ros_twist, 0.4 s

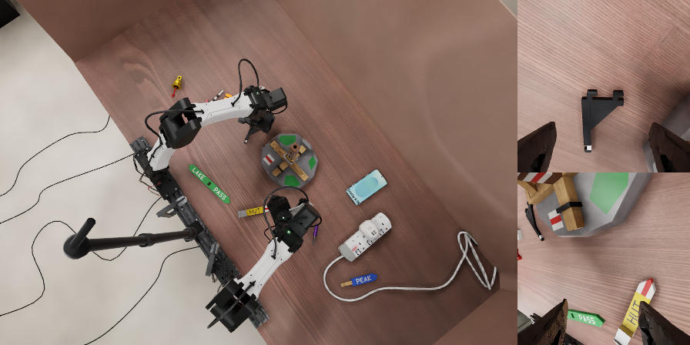R 280 -97 110, 15 58 -80, -18 -78 -59, 50. L 396 181 55, 0 0 -100, 52 -85 0, 70. Camera 181 -132 1406, 8 12 -99, 81 -58 0

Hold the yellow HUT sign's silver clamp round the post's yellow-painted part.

right_twist: {linear: {x: -0.077, y: 0.037, z: -0.044}, angular: {x: -0.50, y: 0.46, z: -0.09}}
right_gripper: {position: 0.050}
left_twist: {linear: {x: 0.000, y: 0.000, z: 0.000}, angular: {x: 0.00, y: 0.00, z: 0.00}}
left_gripper: {position: 0.071}
